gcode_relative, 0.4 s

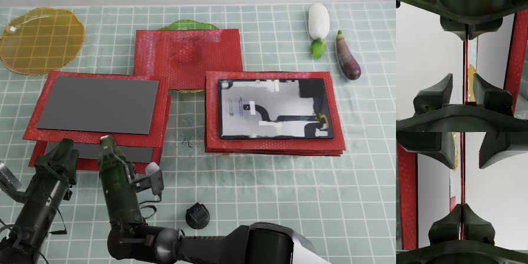R 302 203 146, 93 33 -14, 16 -1 99, 3. L 281 278 158, 97 -18 -16, -16 0 -99, 30. Camera -8 1 813, 45 2 -89, 1 -100 -2

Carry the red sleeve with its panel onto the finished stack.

T1 G91 G1 X-21.6 Y1.9 Z-14.3 A-0.2 B1.6 C-0.1 S0.0
T2 G91 G1 X8.3 Y3.2 Z44.3 A0.2 B-0.7 C6.4 S30.8
